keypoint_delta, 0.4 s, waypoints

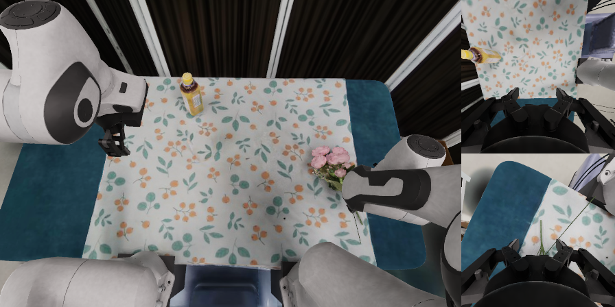R 412 795 143, 6 98 -18, -91 -2 -41, 84. L -243 552 264, 0 100 -2, -6 -2 -100, 85. Camera 860, 0 93 36, 100 0 0

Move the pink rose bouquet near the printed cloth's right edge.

R486413493508498509501503501
